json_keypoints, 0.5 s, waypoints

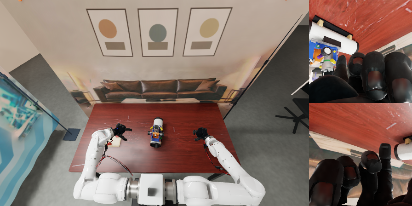R 440 -360 187, -1 40 -92, -100 -2 0, 38, tips -58 -130 168, -30 -174 164, -30 -151 102, -14 -149 95, -2 -130 70. L 412 254 246, -14 -40 -91, 94 -34 0, 73, tips -57 113 204, -35 196 198, -1 133 118, 2 131 100, 14 126 83. Camera -71 -30 1282, 63 4 -77, 4 -100 -2
{"right": {"points": [441.3, -407.9, 297.4, 468.7, -359.5, 187.2, 410.8, -360.8, 187.5], "thumb": [-58.3, -130.0, 167.6], "index": [-29.6, -173.6, 164.2], "middle": [-30.2, -150.7, 101.8], "ring": [-13.8, -149.1, 95.1], "little": [-2.5, -130.1, 69.8]}, "left": {"points": [429.4, 301.7, 354.8, 456.1, 237.9, 246.3, 368.7, 269.8, 245.9], "thumb": [-57.1, 112.6, 203.8], "index": [-34.5, 196.2, 198.4], "middle": [-0.9, 133.1, 117.8], "ring": [2.3, 131.3, 99.7], "little": [14.2, 125.9, 83.2]}}

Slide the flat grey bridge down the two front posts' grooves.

{"right": {"points": [460.9, -571.5, 198.0, 506.6, -545.9, 86.0, 452.6, -520.1, 85.9], "little": [-2.6, -130.1, 69.5]}, "left": {"points": [429.3, 301.8, 354.8, 457.3, 237.5, 246.3, 367.5, 270.2, 245.8], "thumb": [-56.5, 113.0, 203.9], "index": [-34.0, 195.6, 198.4], "ring": [2.2, 131.4, 99.6], "little": [14.3, 125.8, 83.4]}}
